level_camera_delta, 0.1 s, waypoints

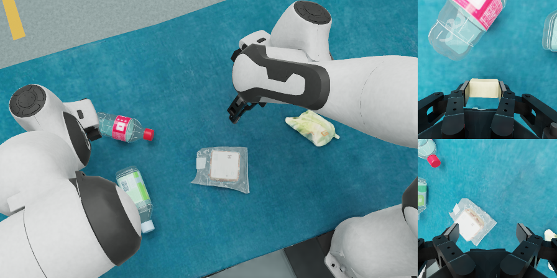R 77 1049 381, -29 93 -22, 74 36 57, 85. L -331 1142 320, 2 100 1, 38 0 -92, 40. Camera 1191, -1 96 29, 100 1 0

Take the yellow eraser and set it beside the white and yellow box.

R580510500507493491501 L496528506499499502460
